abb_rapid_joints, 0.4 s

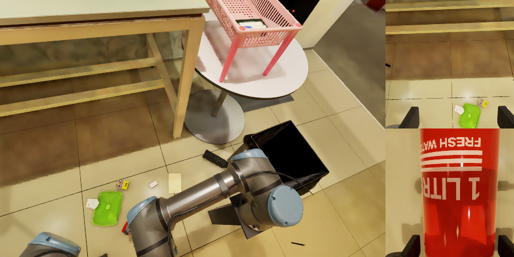R joints 5 -196 -80 11 97 48, 65 118 39, -10 9 -99, 72 -68 -14, 87. L joints -46 -53 -110 -86 72 41, 371 439 1053, 48 0 -88, -2 -100 -1, 88. Camera 86 -14 1394, 40 -29 -87, -34 -93 15
T_ROB_R: MoveAbsJ [4.6,-195.5,-79.9,11.1,96.9,48.0], vmax, fine, tool0;
T_ROB_R: g_MoveTo 87.4;
T_ROB_L: MoveAbsJ [-46.2,-53.3,-109.7,-86.2,72.1,41.2], vmax, fine, tool0;
T_ROB_L: g_MoveTo 87.5;

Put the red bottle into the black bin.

T_ROB_R: MoveAbsJ [4.7,-196.2,-78.9,10.8,96.9,48.1], vmax, fine, tool0;
T_ROB_R: g_MoveTo 87.6;
T_ROB_L: g_MoveTo 87.6;
